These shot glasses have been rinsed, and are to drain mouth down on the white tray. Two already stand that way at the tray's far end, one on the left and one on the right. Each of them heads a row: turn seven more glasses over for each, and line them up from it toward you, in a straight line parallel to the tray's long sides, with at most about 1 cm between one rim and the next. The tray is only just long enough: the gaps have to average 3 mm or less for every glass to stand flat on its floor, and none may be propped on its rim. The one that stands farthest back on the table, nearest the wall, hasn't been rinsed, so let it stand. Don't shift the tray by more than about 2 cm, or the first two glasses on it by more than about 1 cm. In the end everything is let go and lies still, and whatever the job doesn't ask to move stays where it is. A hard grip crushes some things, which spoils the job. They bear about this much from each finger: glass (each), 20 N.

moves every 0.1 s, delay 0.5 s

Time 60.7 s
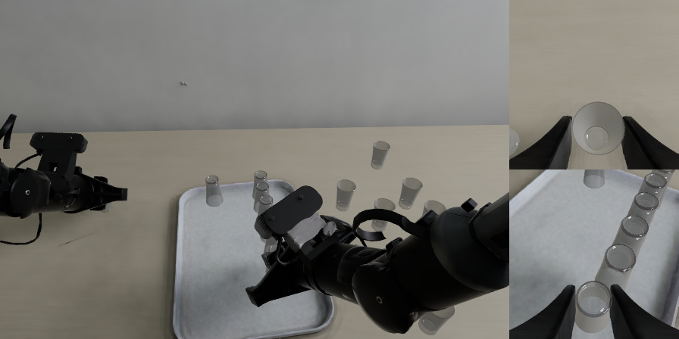C539 R501606326459564565583496555025 L428608364505567574600502492034

R500500500500500501516 L502483499502498496507
R500500500500500501516 L505468497502496492500
R500500500500500500509 L505471496502496492500
R502495497498501503500 L512472490500498492500
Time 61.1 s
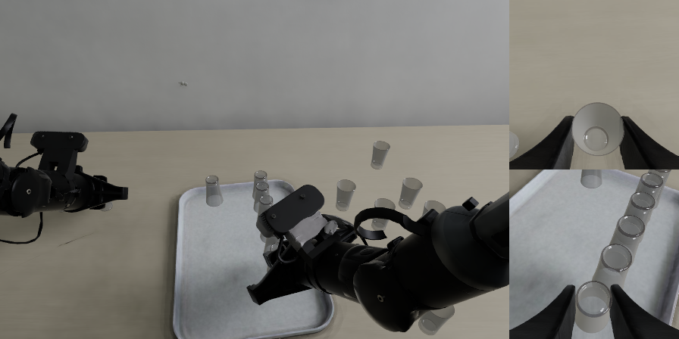C539 R501606327459564565584497555025 L428607364505567574600502492032

R503489495496502507500 L519473485499499491500
R503486494495502509500 L522473482498499491500
R503478493494503512500 L529473477497498488500
R505472492493505514500 L536474472496498485500
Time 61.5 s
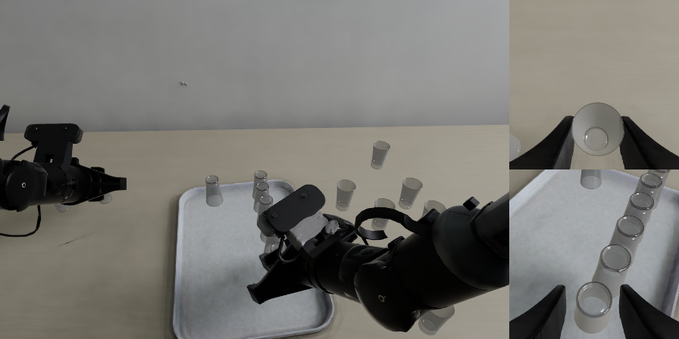C539 R501606327459564565584497555040 L429600365506564577600496496032

R506469493492507516511 L538478471495497483500
R506470495492507516511 L536483472495497484500
R504478497494506512505 L526490478495497488500
R503480500494507513500 L525493478495497487500
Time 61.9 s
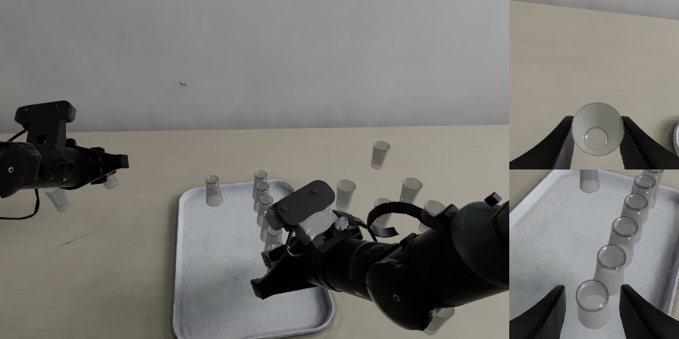C539 R502601325455563564585507552040 L437590362511562578599485497032

R503478503493508515500 L528493476495497484500
R503483503494506512500 L520496481496497487500
R501484506494507513500 L522496482496497486500
R499482511493508515500 L525494482497498485500
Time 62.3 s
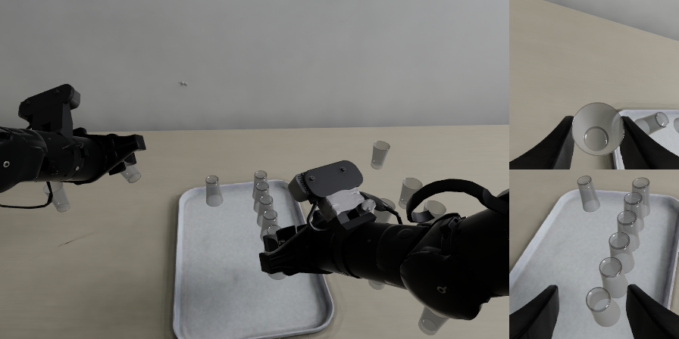C539 R503591324449559563586527544050 L450582354520561577595467501032

R495480515492509519500 L530493481497498481500
R491479518491509522500 L531493481497497479500
R487482517491508523500 L529495483497498479500
R485487517490507522500 L527496484498498480500
